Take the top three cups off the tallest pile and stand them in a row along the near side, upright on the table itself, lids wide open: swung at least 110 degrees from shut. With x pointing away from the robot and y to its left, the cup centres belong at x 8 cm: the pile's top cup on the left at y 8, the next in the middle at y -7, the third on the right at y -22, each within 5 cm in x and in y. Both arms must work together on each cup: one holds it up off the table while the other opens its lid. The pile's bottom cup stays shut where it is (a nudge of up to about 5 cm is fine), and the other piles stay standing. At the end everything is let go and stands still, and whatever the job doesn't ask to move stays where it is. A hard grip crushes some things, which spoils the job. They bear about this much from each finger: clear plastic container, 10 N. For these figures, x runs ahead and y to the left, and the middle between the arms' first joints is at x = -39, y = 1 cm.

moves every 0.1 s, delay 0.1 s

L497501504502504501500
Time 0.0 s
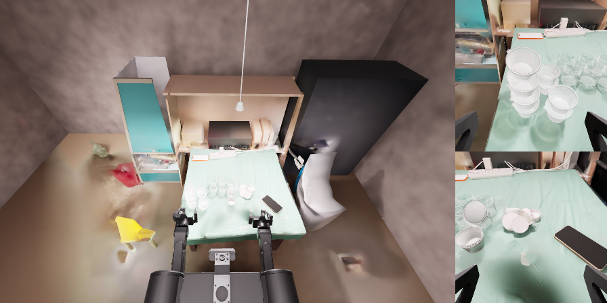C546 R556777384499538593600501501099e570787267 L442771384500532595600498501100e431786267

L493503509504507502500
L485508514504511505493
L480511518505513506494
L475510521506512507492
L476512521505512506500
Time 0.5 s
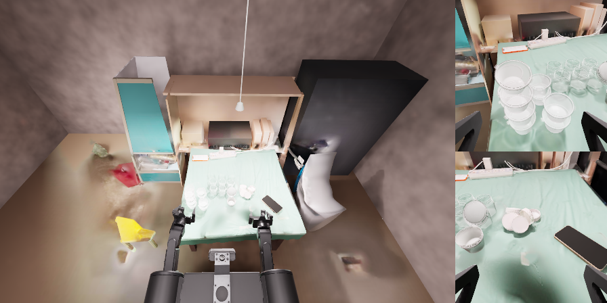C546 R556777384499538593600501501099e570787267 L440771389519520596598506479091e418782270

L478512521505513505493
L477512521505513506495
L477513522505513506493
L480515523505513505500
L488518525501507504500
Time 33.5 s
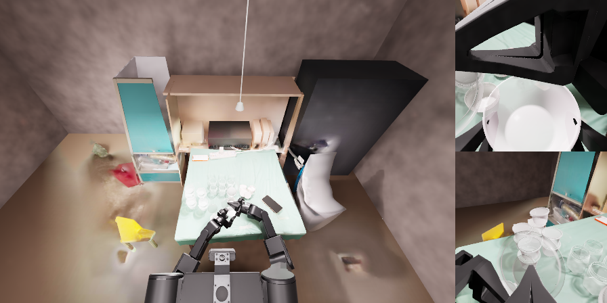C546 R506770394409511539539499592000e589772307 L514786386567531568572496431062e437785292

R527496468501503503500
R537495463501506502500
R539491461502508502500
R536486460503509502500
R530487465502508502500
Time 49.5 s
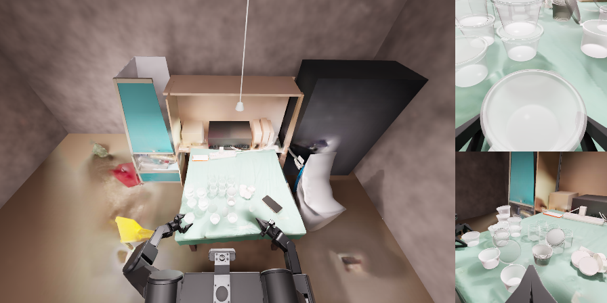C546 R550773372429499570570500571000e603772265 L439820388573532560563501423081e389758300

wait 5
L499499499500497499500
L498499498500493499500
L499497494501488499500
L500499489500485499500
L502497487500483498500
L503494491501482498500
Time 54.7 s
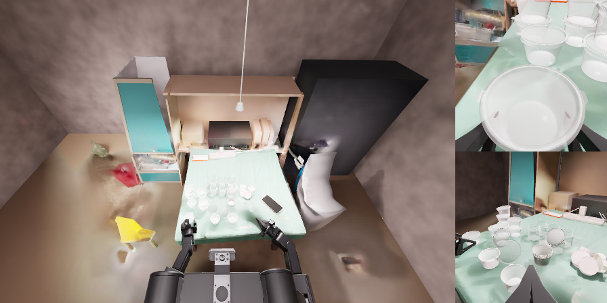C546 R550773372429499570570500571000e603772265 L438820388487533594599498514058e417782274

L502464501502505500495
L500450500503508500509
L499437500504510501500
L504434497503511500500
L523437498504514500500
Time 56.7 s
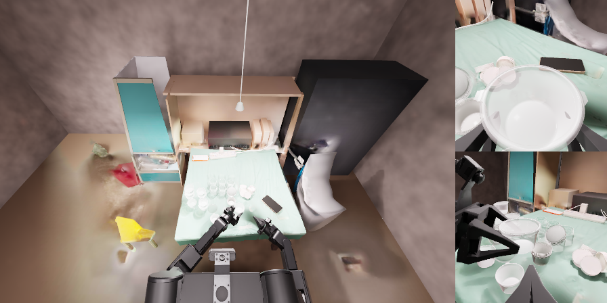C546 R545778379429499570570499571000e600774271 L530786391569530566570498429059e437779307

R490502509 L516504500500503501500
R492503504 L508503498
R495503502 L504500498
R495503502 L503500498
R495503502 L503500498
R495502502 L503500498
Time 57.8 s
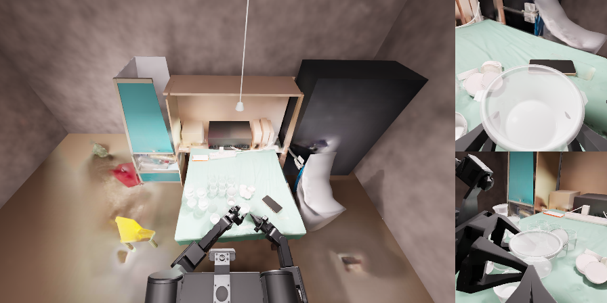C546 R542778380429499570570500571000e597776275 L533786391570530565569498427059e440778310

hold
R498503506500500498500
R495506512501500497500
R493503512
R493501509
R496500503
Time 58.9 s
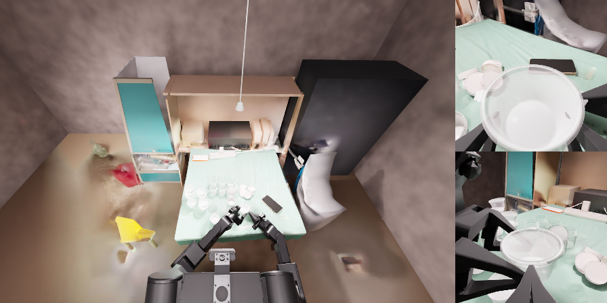C546 R540781385429503571571499571000e595777279 L533787391570530565569498427059e440778310

R498476502 Le496497505
R497475502503499501500 L501499498
R496476503 L501500497
R497478503 L500501498
R497483502 L497500501
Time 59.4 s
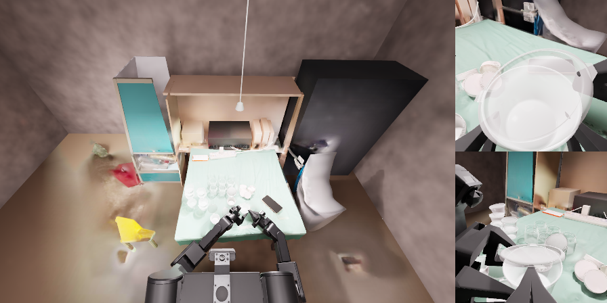C546 R538774386429503570570498571000e595777280 L534787391570530565568498427059e440778311

R498487502
R501493497501498501500
R504498494501496501500
R505500494501497500500 L499498501
R508505497500498499500 L499498501
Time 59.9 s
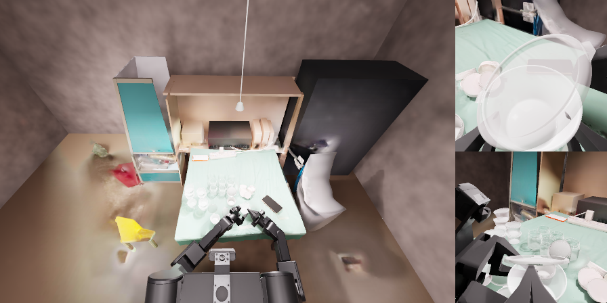C546 R537772385426500568568498574000e595776281 L534786390570530564568498427059e440778311

R508507497500498500500
R508510498499498499500
R508509498499498499500
R507508498499497498500 Le496497505
R508508499500497498500 Le496497505
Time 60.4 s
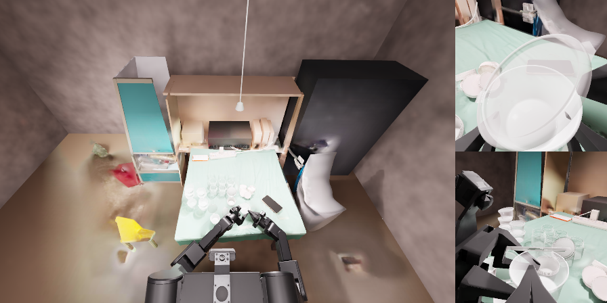C546 R538775384424500565565500576000e597775281 L535786390570530564568496427059e440778311

R507504500
R507503500 L498500502
R505500499
R505500499
R505500499
R505500499
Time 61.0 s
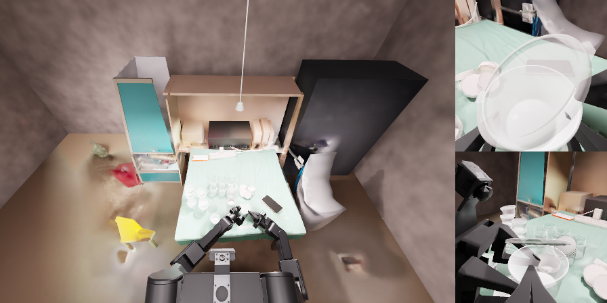C546 R539776384423500564564499577000e598774282 L535786390571530564568498427059e439777312

R504500499
R502500499
hold
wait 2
R496500505500499500500
R491499510500497500500
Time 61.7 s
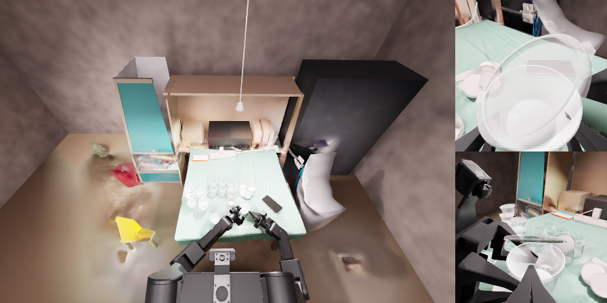C546 R540776384422501563563498578000e599773285 L534786390570530564568498427059e439777312

R487491517499493500500
R484482520499491499500
R482481524499490498500
R481485525498490496500
R482493525497493496500
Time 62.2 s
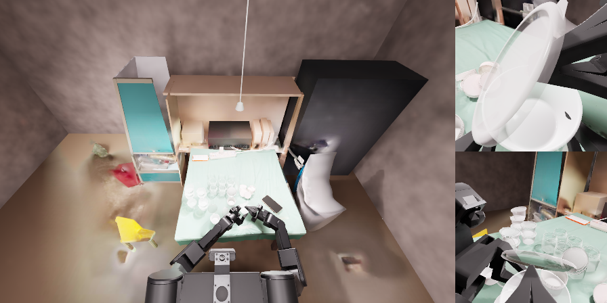C546 R531770393413506550549497587000e598770298 L534786390570530564568498427059e439777312

R482496524497495496500
R482503520496497497500
R479504519497499498500
R483503510
R489501504
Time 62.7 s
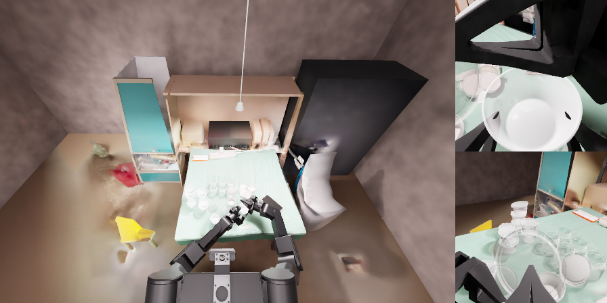C546 R525770401412513546546498589000e597767309 L534786390570530564568498427059e439777312

R503499491500500502500
R513497481501501502500
R525495468501504502500
R535493460502506502500
R535489457503507502500
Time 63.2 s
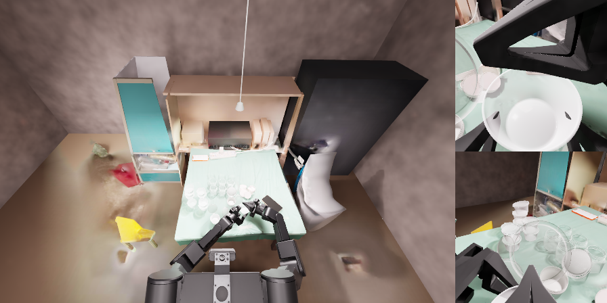C546 R536770390415511551551499586000e601768297 L534786390570530564568498427059e439777312

R533486458503509502500
R526485464503508501500
R520487470502506501500
R509489484502503501500
R503492493 Le498498504
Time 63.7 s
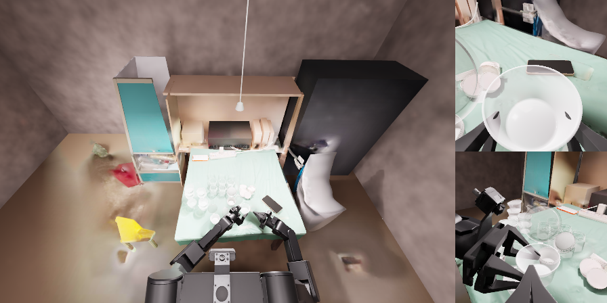C546 R546767378420509560560498580000e608768279 L534786390570530565568498427059e439777313

R500495499 Le498498504
R500495500
R500496500 L498501501
R500495500
R500496500
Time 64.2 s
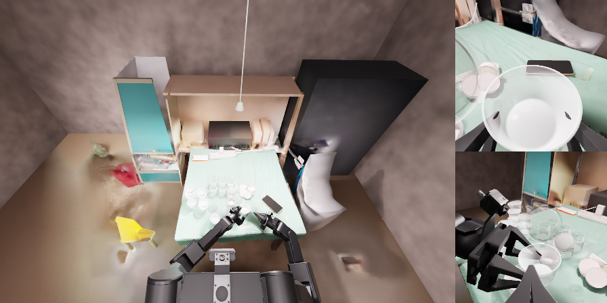C546 R546766378420509560560498580000e608768278 L535786390571530564568498427059e439776313

R500498499
hold
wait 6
R509501500500504500500 L508506496500501501500
R517502499499508500500 L516512492499502501500
R525505498499511499500 L526520488499503502500
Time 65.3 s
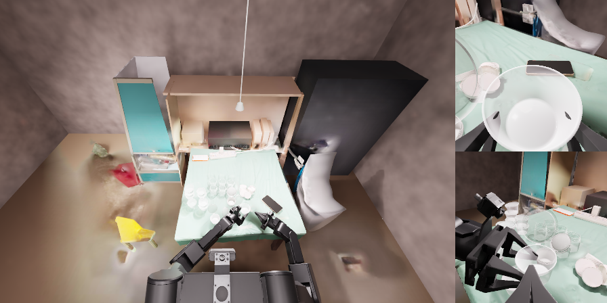C546 R551766378425508566566499575000e608768274 L536789390571530564567499426059e441777313

R526504498499512499500 L532524486498504502500
R524504499499510499500 L534521484498504502500
R523503498499510499500 L532522485499504502500
R527505499498512499500 L530526486499504502500
R523504497499511499500 L527526487498503503500
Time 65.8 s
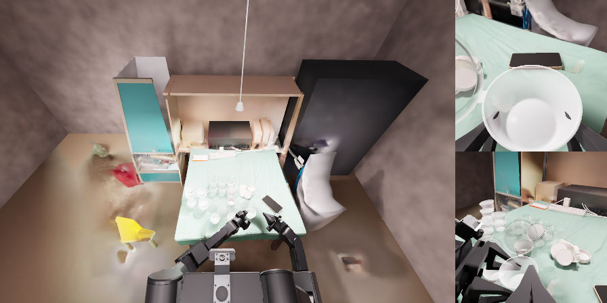C546 R565767378440510579580500560000e608768265 L548799385573533560564499423059e448777314

R525505498499512499500 L525528487498503502500
R529505498498514499500 L522531489499503501500e519497505
R521505498499510499500 L516528491499502502500e514496506
R521504498499510500500 L509529494498501503500
R525505499498513500500 L507524499
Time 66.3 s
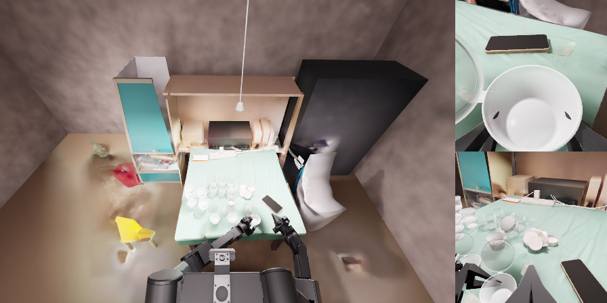C546 R576769377455513589589501545000e606768259 L553810382574534558562499421059e453776315

R521504498499510499500 L507520499
R516505498499508500500 L507515496
R516504499499508500500 L507509496
R517504499499508499500 L509506496
R513505498499506499500 L509505496e507495506
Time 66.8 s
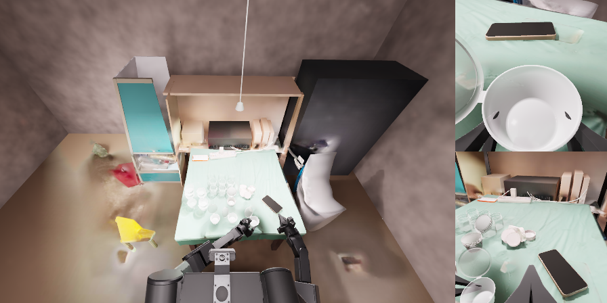C546 R587770377471515594596501529000e604769255 L553818382573536558563499422058e455775316

R507503499500504500500 L509502497e506495507
R506503499499504500500 L507502498
R506503500499504500500 L505503499
R506503499500504500500 L505505497
R506504499500503500500 L507504497
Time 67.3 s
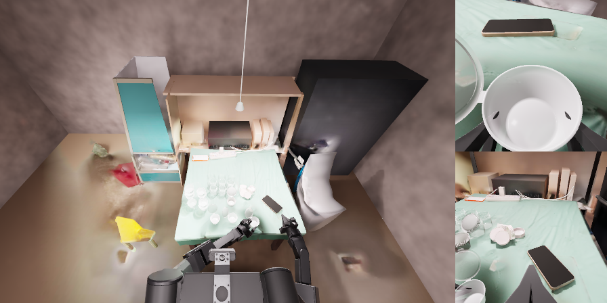C546 R592771377477516596597501523000e603770254 L553820382573536558562499422058e456774318

R505504499499503500500 L508502496
R504504500 L509501495500501500514
R501502500 L509501494500501500513e505497504
R499503500 L510500494500502500508e505497504
R499503500 L509499495
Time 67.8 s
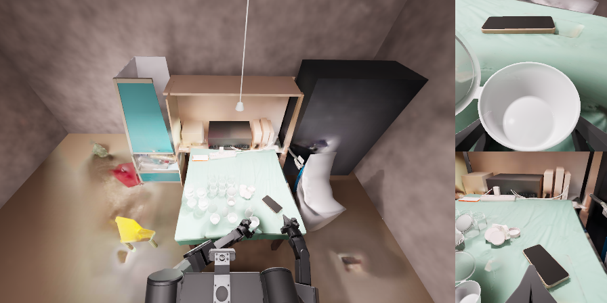C546 R593771377479516597598501521000e602770254 L554821381574535557562498421070e457774318

R499503500 L505499499
R499503500 L505499498
L505498498
L506498498
L506498498
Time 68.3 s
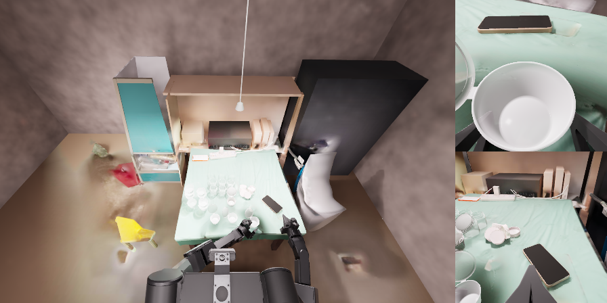C546 R593772377480516597598501520000e602771253 L555821381574535557561499421070e457774319

L505499498
L502499499
hold
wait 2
L491499494500500500508
L483499488500500500508
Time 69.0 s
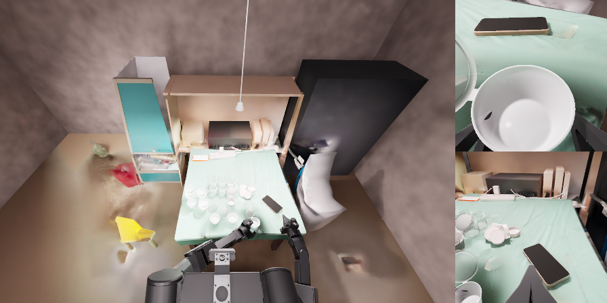C546 R593772377480516597598501520000e602771253 L556820380574536556561499421073e455775317

L471490478500500498507
L456492471
L456479468
L465465467
L478449470503501496500
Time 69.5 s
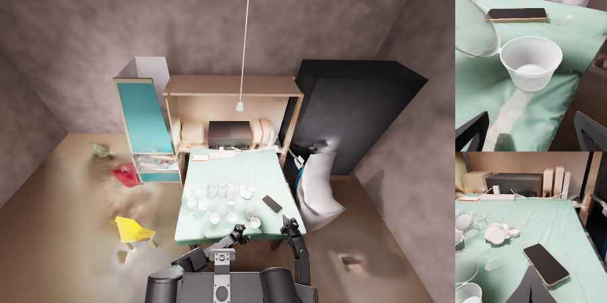C546 R593772377480516597598501520000e602771253 L539813367574537556561499421080e437779308

L483444471502501496500
L486454477501501497500
L487463482502500497500
L491480491
L494492494
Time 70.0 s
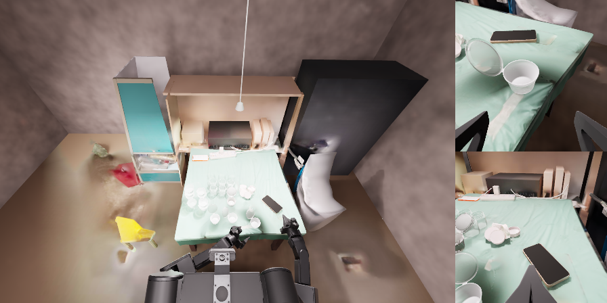C546 R593772377480516597598501520000e602771253 L535797358575534557560499420080e428779302

L495499498
L495501499
L495501498
L495500499
L496500499
L497500500
